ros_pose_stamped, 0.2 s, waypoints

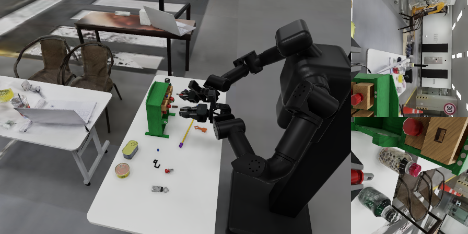R 562 -175 142, 86 -33 -39, -15 -89 43, 20. L 500 117 270, 99 5 -11, 5 -100 1, 18. Camera 330 950 1042, 17 -70 -69, -97 -24 0
right_pose: {position: {x: 0.5623, y: -0.1749, z: 0.1422}, orientation: {x: 0.833, y: 0.049, z: 0.502, w: 0.227}}
right_gripper: {position: 0.0197}
left_pose: {position: {x: 0.4999, y: 0.1169, z: 0.2698}, orientation: {x: -0.744, y: -0.023, z: -0.668, w: 0.013}}
left_gripper: {position: 0.0181}

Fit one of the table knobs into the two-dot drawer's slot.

right_pose: {position: {x: 0.5632, y: -0.1605, z: 0.1572}, orientation: {x: 0.829, y: 0.075, z: 0.501, w: 0.238}}
right_gripper: {position: 0.0000}
left_pose: {position: {x: 0.4906, y: 0.1361, z: 0.2702}, orientation: {x: -0.744, y: -0.022, z: -0.668, w: 0.012}}
left_gripper: {position: 0.0185}
